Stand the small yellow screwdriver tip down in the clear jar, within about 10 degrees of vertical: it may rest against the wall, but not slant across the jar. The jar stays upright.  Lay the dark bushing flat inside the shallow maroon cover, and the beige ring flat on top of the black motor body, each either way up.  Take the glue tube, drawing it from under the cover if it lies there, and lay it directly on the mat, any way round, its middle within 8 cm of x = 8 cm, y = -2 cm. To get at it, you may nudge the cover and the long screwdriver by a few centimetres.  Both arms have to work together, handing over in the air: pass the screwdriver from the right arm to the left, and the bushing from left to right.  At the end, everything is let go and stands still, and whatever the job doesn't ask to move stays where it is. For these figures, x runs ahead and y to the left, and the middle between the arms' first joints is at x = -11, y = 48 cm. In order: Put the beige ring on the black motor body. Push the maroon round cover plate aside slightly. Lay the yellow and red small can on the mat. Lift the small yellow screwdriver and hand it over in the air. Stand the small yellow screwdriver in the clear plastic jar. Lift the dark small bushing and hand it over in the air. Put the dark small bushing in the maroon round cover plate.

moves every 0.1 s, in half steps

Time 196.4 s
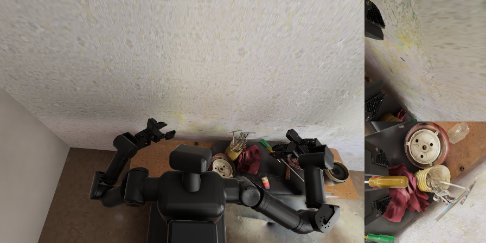C559 R631776361450583526556508583019e635730265 L483776401566546559570489429065e401766298

R402430557514496521490 L541476484505526494495
R395440555515496523490 L543478481504526493493
R386448554515494523490 L543478481504524493495
R380462547515494523490 L541478482505524494493
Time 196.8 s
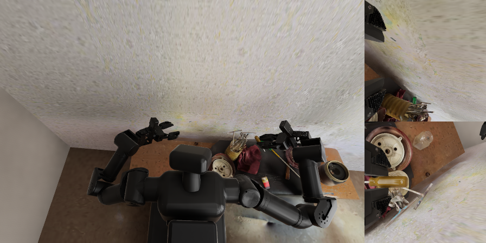C559 R609764373436570533552508585019e636731271 L492772397579541547555488418058e399763301

R375468544517494522490 L541476484505526494495
R373482537517496522490 L541478484505526494494
R370492531515496523490 L541478484505524494500
R367506524513494523490 L537480485505522494494
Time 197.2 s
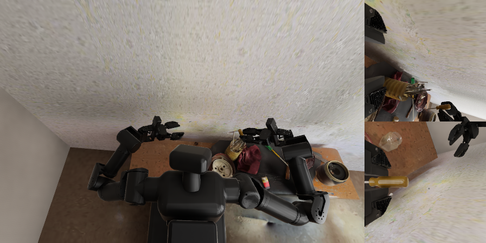C559 R583761381425554538549506587019e635736274 L500768393587536533539488409053e399762307

R365512522514494521490 L535480486505522494500
R365522514514496521490 L532482487505520494495
R363528508514496521490e481548514 L530482489503518495500
R362534506512494521490e479552521 L526484490503516497500
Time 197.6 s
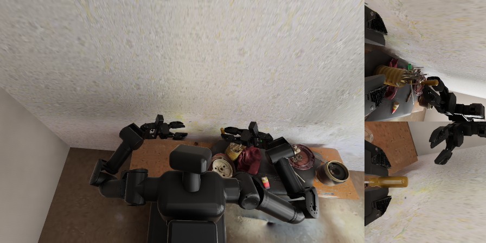C559 R557765386418538542547503588019e632744277 L506765389592532521525489404048e400762311

R362532506512494521490 L525484493503514497500
R373530506512496519490 L521488494503512497500
R378528504511496518490 L519488494503510497500
R401522502509496516490 L513490496501508498500
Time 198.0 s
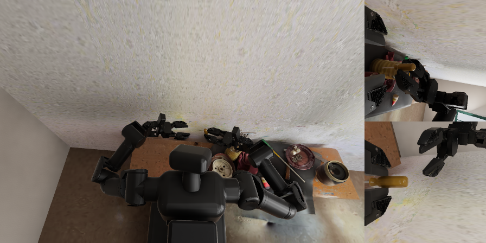C559 R533771388413524543545501589019e627754283 L510763388594530514517490402048e401762315

R420518502506496515490 L512492497501506498500
R449512504505498509490 L508494498502504499495
R467506501 L506496498502504499495
R486502502 L502496501
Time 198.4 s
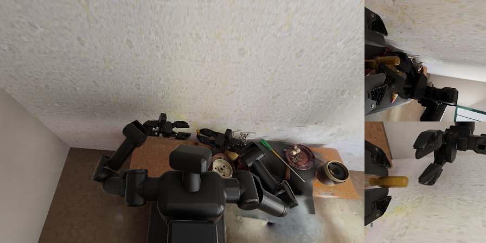C559 R523773388411518543543501590019e622761286 L512762387595530511515491402044e402762316

R494500502
hold
hold
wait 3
L510504499
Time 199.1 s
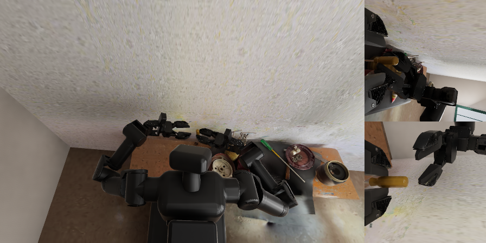C559 R523773388411518543544501590019e622761286 L512762387595529511514491401044e403762317

L521508500
L535514500
L542516502
L540516501498500499500
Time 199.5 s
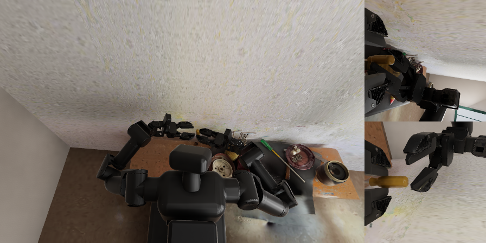C559 R523773388411518543544501590019e622761286 L519764388595529511514491401044e406764319

L534512503
L526510503
L522508504
L511506503500500500460
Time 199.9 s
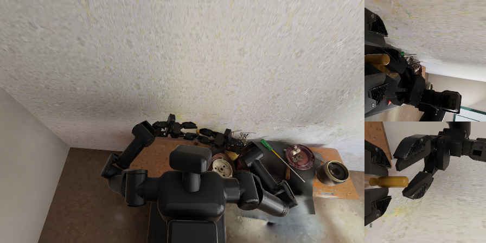C559 R523773388411518543544501590019e622761286 L524766388595528511514490401040e410766321

L504502501500500500460
L500500500500498500464
L500500500500500500483
L499500498500500500484
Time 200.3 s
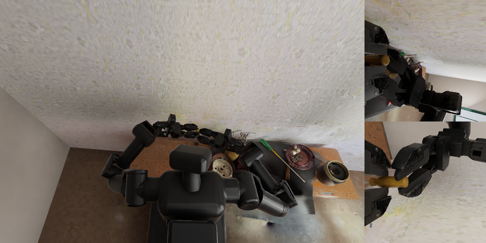C559 R523773388411518543544501590019e622761286 L524766388595529511514491402017e410767321

L499500498500500500484
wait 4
R500500500501500502523
R500502500500500500523
R499502498500500500520
R499502498500500500509
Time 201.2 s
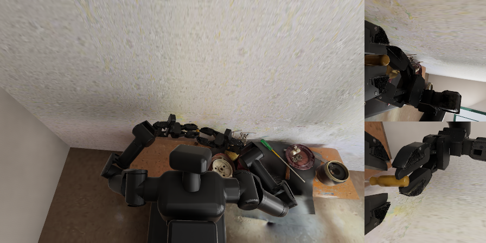C559 R523773389411518543544501590039e622762286 L524766388595529511514491401017e410766321

hold
hold
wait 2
R507498496 L489498499
R514496492 L479494498
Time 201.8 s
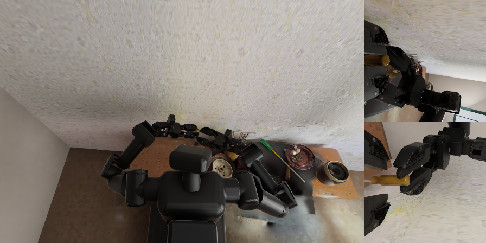C559 R524773388412517543544501590041e622761284 L523766388595529511514490402017e409766320

R532492482 L470500482501502504490
R547490476 L465510466502506508490
R552490477 L483536440506510513490
R550490477 L501556423507512517490
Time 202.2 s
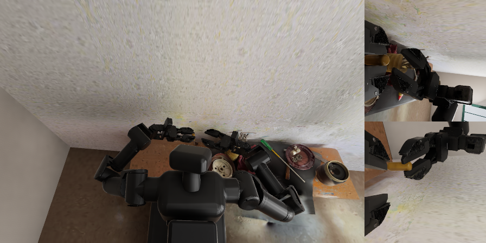C559 R532771384411517543544501590041e625756279 L518770380593535508511494401017e403763316

R534494482 L513570407506516519490
R522496489 L511570407508516521490
R508496493 L511560422507514517490
R501498498 L510548435504512513490
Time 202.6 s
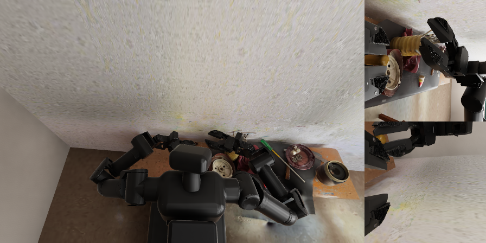C559 R536771382412517544544501590041e626753275 L520782364589546501501500400017e399761311

L507532458503508510490
L504520472502506506490
L501510487
L500504494
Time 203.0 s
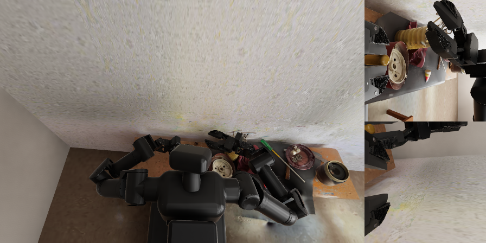C559 R536771382412517543544501590041e626753275 L520786359587549498498501400017e399761310

L501500498
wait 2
L501510498
L501520498
L497542497
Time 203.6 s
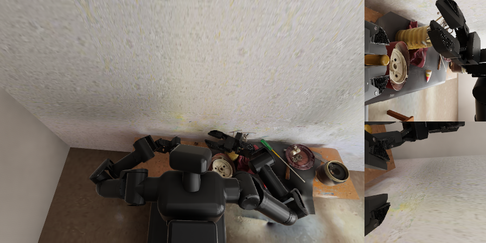C559 R536771382411517543544501590041e627753275 L520788359587549499498501400017e399761309

L496558495
L496572493
L498574494
L499576496
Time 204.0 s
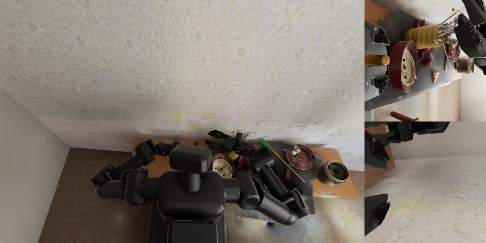C559 R536771382411517543544501590041e627753275 L520802359587549499498502400017e399763306

L501574496
L500562494
L500550494
L501536498
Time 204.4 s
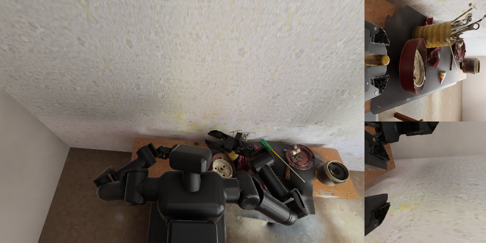C559 R536771382411517543544501590041e627753275 L520813359587549499498501400017e401765304

L501532498
L501524498
L501522496
L501512498
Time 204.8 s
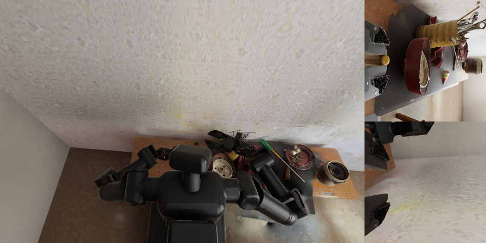C559 R536771382411517543544501590041e627753275 L520817359587549499498501400017e402766303

L501504498
hold
hold
L502500499500500500521
L502498499500500500521
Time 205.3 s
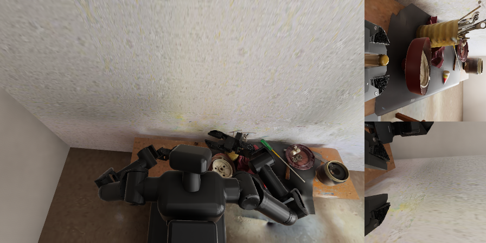C559 R536771382411517543544501590041e627753275 L520818359587549498498501400023e402767303

L501498498500500500519
L500500500500500500510
hold
hold
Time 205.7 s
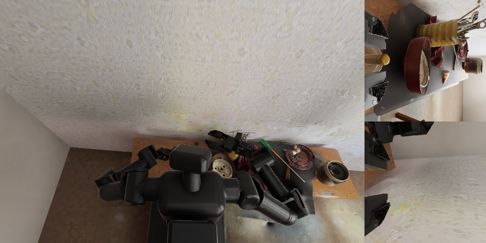C559 R536771382411517543544501590041e627753275 L520817358587549498498501400037e402767303

hold
hold
L496488499
L492478500
L485460504
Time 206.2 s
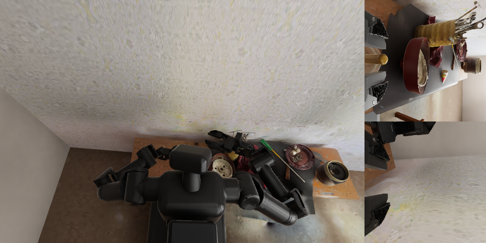C559 R536771382411517543544501590041e627753275 L519814358587549498498500400038e401765304

L479446506501500502500
L487462527501500510500
L495486547503500518500
L510512576504500528500
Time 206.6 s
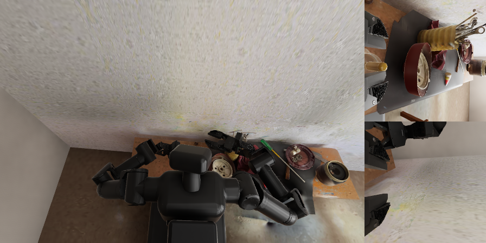C559 R536771382411517543544501590041e627753275 L516811364582558498498499400038e402764310

L516534593504500534500
L525546614504500543500
L523554624503502547500
L525546624505502544506
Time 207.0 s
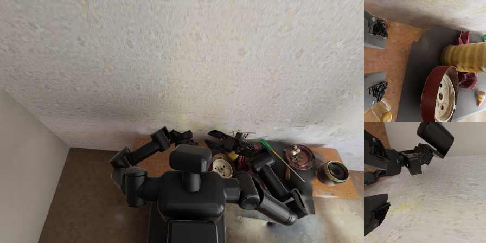C559 R536771382411517543544501590041e627753275 L520822385561579498498499400038e419765332

L521546617505500544506
L517536595504500536506
L514528577504502530500
L505520555502500520500
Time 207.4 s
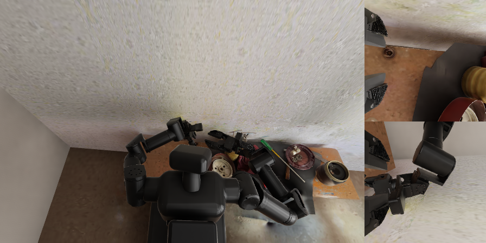C559 R536771382411517543544501590041e627753275 L523830402541591499498499400044e438758349

L504508536501500512500
L500502521502500506500
L501496510
L501496504
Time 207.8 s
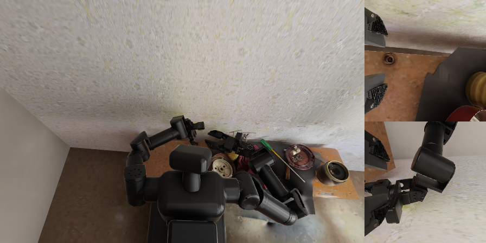C559 R536771382411517543544501590041e627753275 L524832404537593499498499400044e442756351

L499496504
L499494504
L499494504
L500496506
L498496507
L500496506
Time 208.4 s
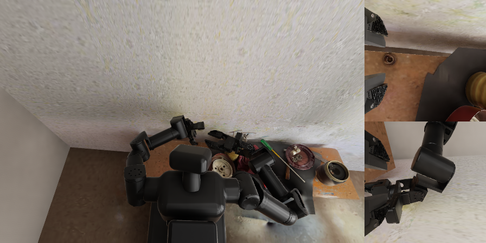C559 R536771382411517543544501590041e627753275 L524832404537593499498499400044e442756351

L499496504
L499496504
L499494504
L499496504
L501508504
L501520504
L504542501
L507562494
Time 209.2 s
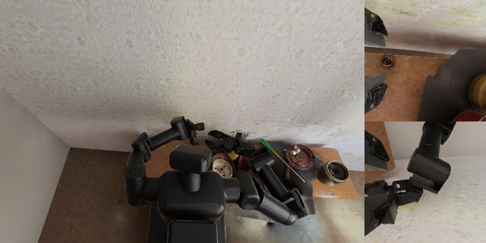C559 R536771382411517543544501590041e627753275 L524837405537593500498500400044e444758350

L508560491
L507550494
L506534498
L504526499
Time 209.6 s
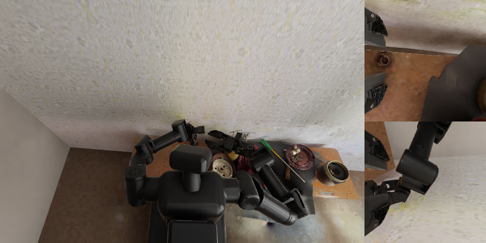C559 R536771382411517543544501590041e627753275 L525845405537593499498500400044e447760349

L504514499501500502460
L502506499501500502460
L500502500500500500464
L498502501500500500478
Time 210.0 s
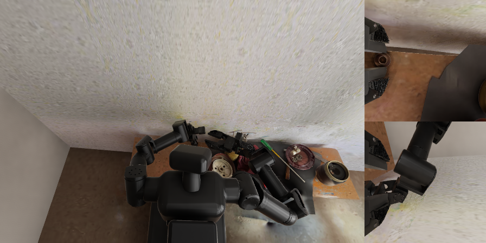C559 R536771382411517543544501590041e627753275 L526847404537593499497500400024e448760349

L498500501500500500477
L498500501500500500477
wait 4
R500498500 L498490501
R500498500500498500500 L498478501
R500494500499496502500 L501448502
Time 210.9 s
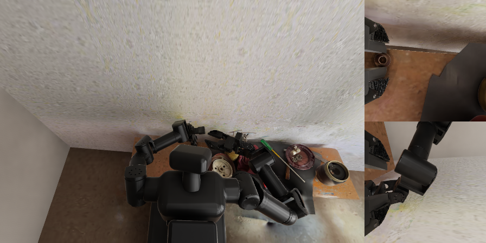C559 R536770382411517542543501590041e627753276 L525844403537593498497499400024e447760349

R501494502497496503500 L502424508
R501494502497494503500 L504408507508502493490
R500492500495492504500 L501406504515504487490
R498490501493492504500 L499414496524506476490
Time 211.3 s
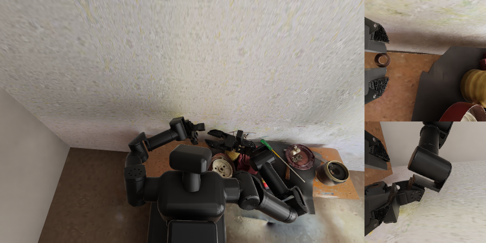C559 R535768381408516537538505592041e627753278 L526827404543590504496507400024e437758348

R498488501493490506500 L499424488532508468490
R498484501493488506500 L494432471535510463490
R499482502492486507500 L494426466538512458490
R497480503492484509500 L493426469538512458490
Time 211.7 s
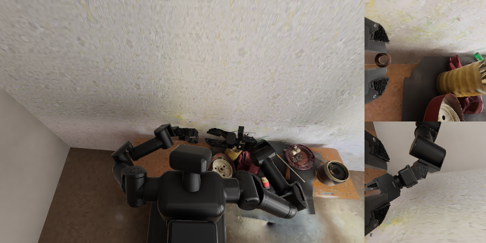C559 R534764381404512527528511595041e628753284 L526811400566571522494535407024e417761335

R497480505490484509500 L491432469536512460490
R495478504490484509500 L492438471535510463490
R497476503490482509500 L493442475534508465490
R497478503490482509500 L493444475530510468490e458488456
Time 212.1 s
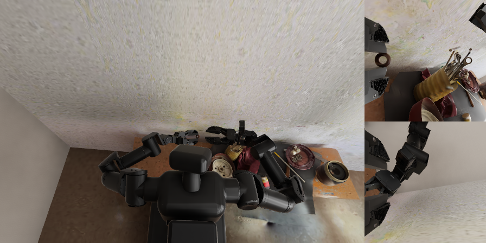C559 R533759380401507513514519597041e628753292 L525797395584543531500559419024e404761321

R497478505490484507500 L493444477530510468490e467488466
R495476504490484509500 L490446480532508468490
R495476504492484509500 L491446477532508468490
R495478504492484509500 L491442477534510465490
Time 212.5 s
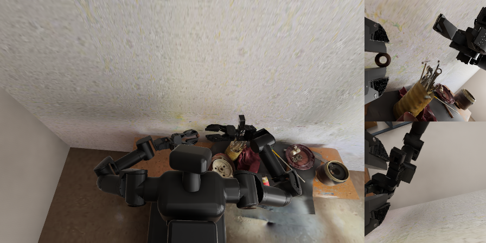C559 R532754380400501501501526597041e627754300 L524784390594513532511576436024e401760316

R495478504492486509500 L493438477534510465490
R495482504492488509500 L493436477535510463490
R496484501492488507500 L493430475538512460490
R496486501493490506500 L493428475540512459490
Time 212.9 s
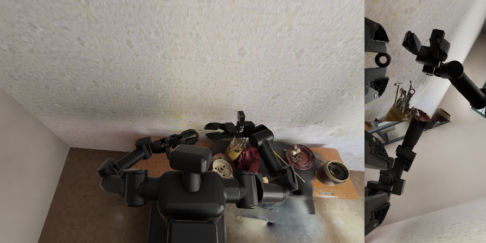C559 R532750380400496491491531595041e625755306 L522770384595479523530585456024e405764317

R497486503493490506500 L493424477542512459490
R497488503493492506500 L494422481541510461490
R499490502495494504500 L495428483538510464490
R498492501497494503500 L496440487531508470490
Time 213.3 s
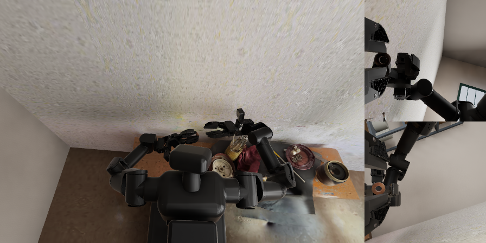C559 R531748380401493486484534593041e623755310 L521756379586450506550583475024e415769323

R498494501497496503500 L498450492524506476490
R498496501 L497464497516504483490
L499476498512502490490
L500488500507502496490
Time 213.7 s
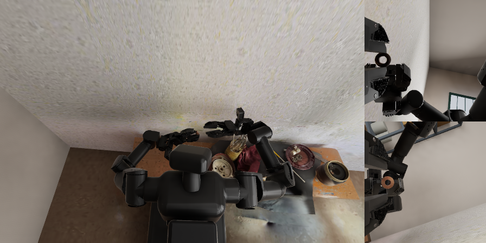C559 R531747380401492485483534592041e623755311 L521751377581441498558580482024e420770326

L501492502
L501494504
L501494502
L500494500
L500494500
L501494502
L501496502
L501496502
L500494500
L500494500
L501494502
L501496502
L501496502
R489502499500498500500 L501496502
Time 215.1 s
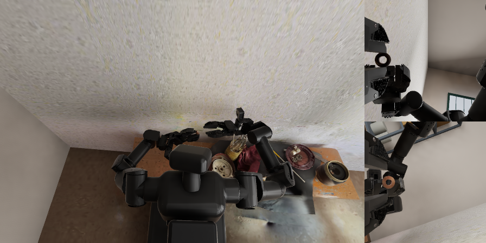C559 R531747380402491485483535592041e622756311 L521750377581441498558580482024e421770327

R480506495 L501496502
R466510491 L501496502
R459512487
R460512484
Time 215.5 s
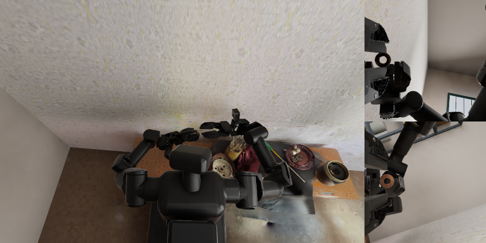C559 R524749379402491485482534592041e620758312 L521750378581441497558580483023e421770327

R465510487
R472508489
R476506490
R488504493501500502460
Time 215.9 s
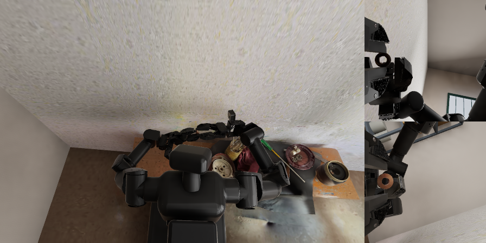C559 R519750378402491484482535592036e619760312 L521750378580441497558580483023e421770327

R494504495501500502460
R499504498500500500468
R499502498500500500477
R499502498500500500477
R499502498500500500477
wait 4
L500498500500500500524
